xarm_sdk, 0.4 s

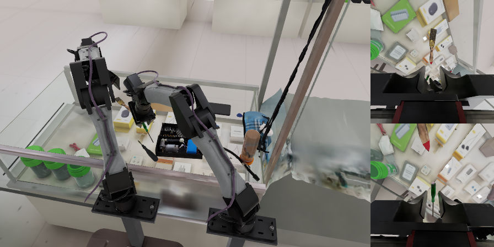R 368 240 24, 41 31 -86, 60 -80 0, 32. L 445 388 120, 47 6 -88, 79 -48 39, 41. Camera -370 -74 774, 71 13 -69, 18 -98 0
right.set_servo_cartesian([368.4, 240.3, 24.0, 180.0, -30.7, 36.8])
right.set_gripper_position(309)
left.set_servo_cartesian([445.5, 387.7, 120.1, 156.3, -15.9, 65.2])
left.set_gripper_position(400)

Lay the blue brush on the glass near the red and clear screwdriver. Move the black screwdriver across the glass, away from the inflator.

right.set_servo_cartesian([374.1, 237.9, 79.2, 181.5, -35.9, 35.4])
right.set_gripper_position(322)
left.set_servo_cartesian([434.1, 369.5, 117.0, 157.8, -14.2, 63.8])
left.set_gripper_position(399)
